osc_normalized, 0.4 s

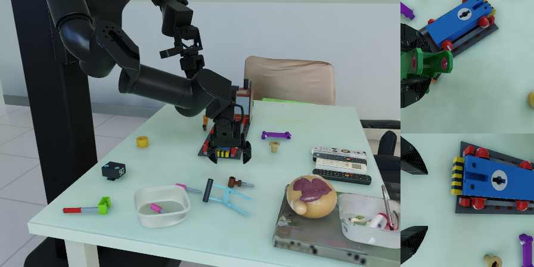R 434 -47 31, -2 51 -86, 99 13 5, 81. L 246 228 152, 22 -13 -97, -83 50 -26, 36. Camera 648 -1114 556, -26 89 -37, 96 28 0

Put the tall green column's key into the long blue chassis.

[-0.002, 0.003, 0.000, 0.000, 0.000, 0.000, -0.56, 0.220, -0.257, -0.002, -0.326, 0.202, 0.208, 1.00]
